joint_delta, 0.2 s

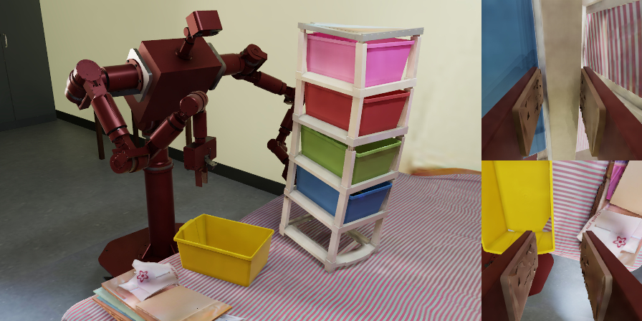R joints -13 95 66 -101 15 136 11, 374 -164 412, 0 0 -100, 38 -93 0, 26. L joints 9 33 36 -98 65 69 -54, 364 418 232, 91 -16 -39, -39 6 -92, 22. Camera 1510 -999 1000, -70 63 -34, 67 75 0

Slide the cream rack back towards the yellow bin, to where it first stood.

R500500500500500500500499 L499485505498518494494478
